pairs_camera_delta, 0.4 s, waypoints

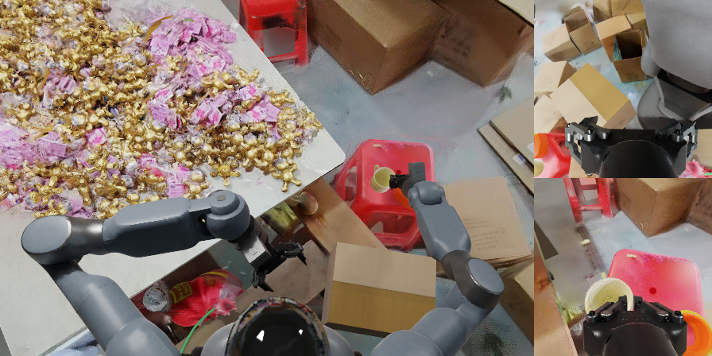R 450 -8 1570, -6 -21 98, 99 -11 4, 10. L 58 251 1095, 48 59 65, -78 63 1, 103. Camera 1595, -2 -38 -92

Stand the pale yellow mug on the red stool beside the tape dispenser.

R: position x=+17 y=+0 z=+43 rotation rx=+0.2 ry=+4.0 rz=+9.2 grip=-10 | L: position x=-1 y=+0 z=+1 rotation rx=-0.3 ry=-0.1 rz=+0.3
